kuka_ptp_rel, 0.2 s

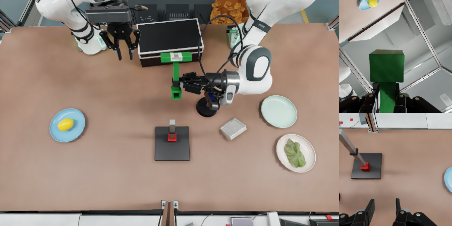R joints 47 -16 2 -121 -25 124 60, 419 -150 433, 49 1 -87, 1 -100 0, 39. L joints -1 16 -28 -119 -108 111 -9, 504 35 391, 1 -100 8, 84 5 54, 25. Camera 820 19 943, -33 -1 -94, 0 100 -1

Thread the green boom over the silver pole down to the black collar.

R: PTP_REL {A1 0.02, A2 -0.05, A3 0.01, A4 -0.09, A5 -0.01, A6 0.01, A7 0.05}
R: GRIP(38.8)
L: PTP_REL {A1 -0.49, A2 0.81, A3 0.55, A4 1.93, A5 1.14, A6 0.40, A7 6.88}
L: GRIP(0.3)
